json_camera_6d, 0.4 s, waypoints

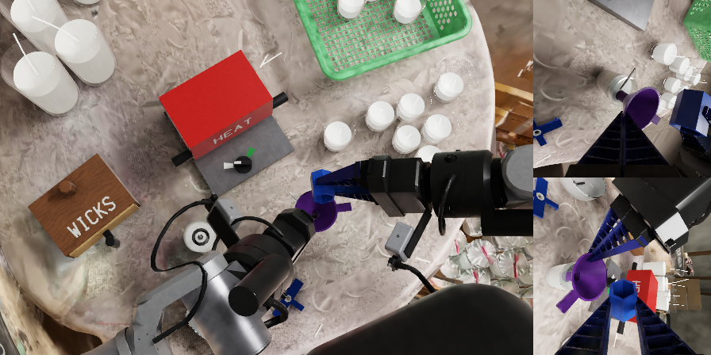R 86 14 910, -89 10 45, -45 -41 -79, 30. L 58 74 948, 36 -29 89, 48 -76 -44, 2. Camera 1044, 0 -20 -98
{"right": {"position": [0.086, 0.014, 0.910], "rotation": [-0.107, 0.908, -0.406, -0.453, -0.408, -0.793], "gripper": 0.030}, "left": {"position": [0.058, 0.074, 0.948], "rotation": [-0.802, -0.582, 0.137, 0.477, -0.762, -0.438], "gripper": 0.002}}

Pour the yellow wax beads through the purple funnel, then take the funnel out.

{"right": {"position": [0.133, 0.006, 0.898], "rotation": [-0.160, 0.667, -0.728, -0.339, -0.730, -0.594], "gripper": 0.023}, "left": {"position": [0.058, 0.074, 0.947], "rotation": [-0.802, -0.581, 0.138, 0.477, -0.762, -0.437], "gripper": 0.000}}
